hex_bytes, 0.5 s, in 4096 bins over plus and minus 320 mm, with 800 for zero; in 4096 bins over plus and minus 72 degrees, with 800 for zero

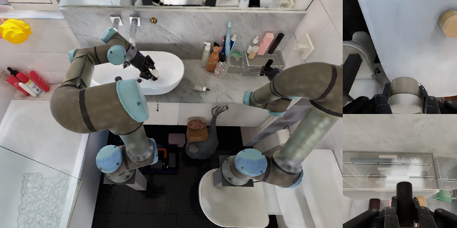R 575 869 758, -1 48 88, -100 0 -1, 26. L -85 813 657, 62 78 -8, 14 -1 99, 46. Camera 988, 0 89 45, 100 0 0

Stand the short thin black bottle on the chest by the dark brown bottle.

6416809BCA2D81B93BFF85998A8A9D8167F8851EFC
